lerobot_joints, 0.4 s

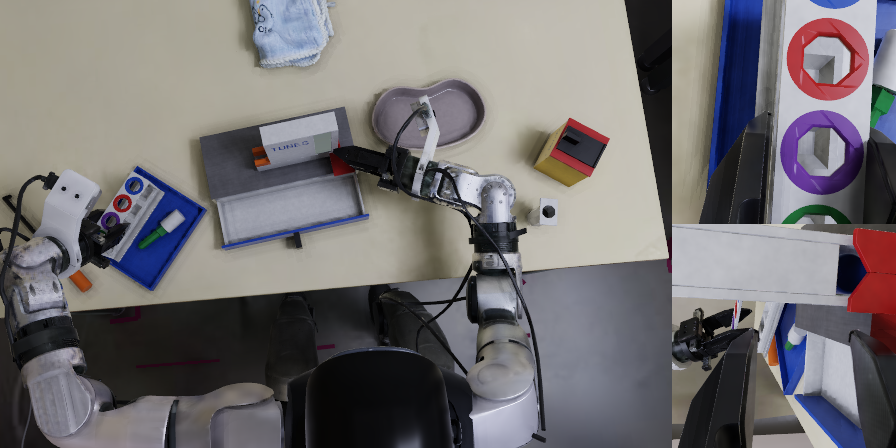R joints -42 -16 -4 28 94 70 -4, 335 5 98, 38 91 -18, 8 -23 -97, 34. L joints -17 90 -19 26 -47 21 -60, 269 340 75, 44 -34 -83, -57 -82 3, 30. Camera 114 31 921, 15 -1 -99, -7 -100 0
{"right_j1.pos": -41.8, "right_j2.pos": -15.8, "right_j3.pos": -4.4, "right_j4.pos": 27.9, "right_j5.pos": 94.3, "right_j6.pos": 70.5, "right_j7.pos": -4.1, "right_grip.pos": 42, "left_j1.pos": -16.9, "left_j2.pos": 89.7, "left_j3.pos": -19.3, "left_j4.pos": 25.6, "left_j5.pos": -47.2, "left_j6.pos": 21.2, "left_j7.pos": -60.0, "left_grip.pos": 37}

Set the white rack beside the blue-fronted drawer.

{"right_j1.pos": -41.8, "right_j2.pos": -15.8, "right_j3.pos": -4.4, "right_j4.pos": 27.9, "right_j5.pos": 94.3, "right_j6.pos": 70.5, "right_j7.pos": -4.1, "right_grip.pos": 42, "left_j1.pos": -17.7, "left_j2.pos": 90.3, "left_j3.pos": -17.9, "left_j4.pos": 24.9, "left_j5.pos": -48.3, "left_j6.pos": 20.8, "left_j7.pos": -59.9, "left_grip.pos": 0}
